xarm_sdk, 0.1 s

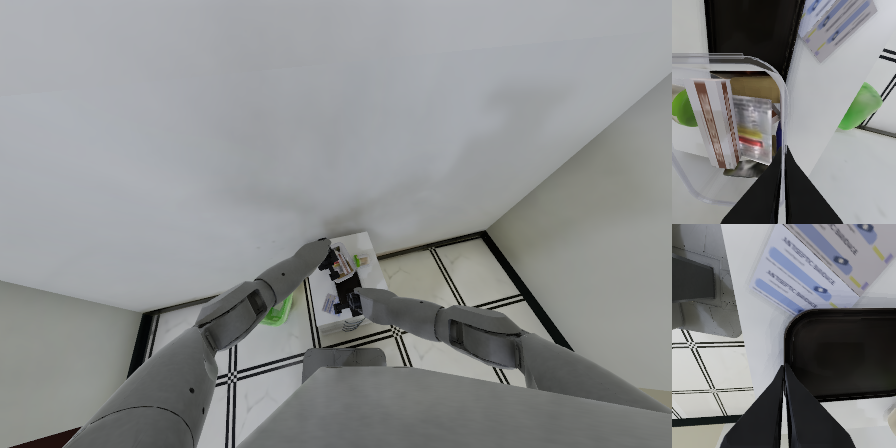R 355 -39 22, 6 1 -100, 97 23 6, 2. L 531 94 109, 2 -6 -100, -45 89 -7, 3. Base. Camera 160 58 1074, 54 -1 -84, 0 -100 0
right.set_servo_cartesian([354.6, -38.7, 22.1, 176.4, 0.4, 103.4])
right.set_gripper_position(20)
left.set_servo_cartesian([531.1, 94.0, 108.6, -176.2, -0.5, -153.4])
left.set_gripper_position(25)
base.move(0.0, 0.0, 0.0)

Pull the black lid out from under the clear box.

right.set_servo_cartesian([333.6, -49.2, 24.7, 176.3, 0.1, 105.9])
right.set_gripper_position(0)
left.set_servo_cartesian([521.4, 93.9, 108.6, -176.3, -0.3, -153.2])
left.set_gripper_position(0)
